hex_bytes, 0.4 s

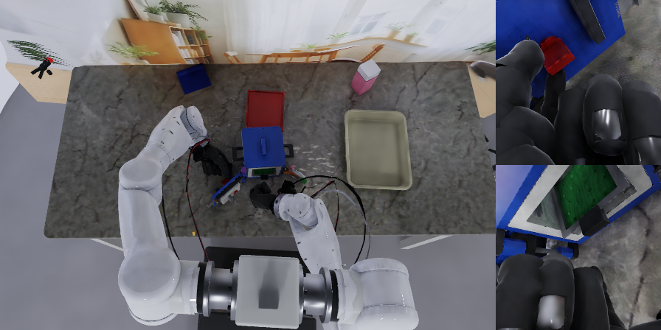R 54 1227 365, 15 72 68, 98 -19 -1, 75, tips -40 -92 217, -25 -189 212, -25 -123 111, 3 -113 108, 6 -116 93. L -72 1202 388, 77 -5 -64, 1 100 -6, 16, tips 21 142 194, 29 163 184, -4 137 98, 19 125 96, 23 129 78. Camera 1277, 0 94 34, 100 0 0

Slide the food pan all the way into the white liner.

897846780733AA75A43027E88177FD7E97E7802800800800800800800800800800800800800800800800CEE800800800800800800800800800800800800800800800
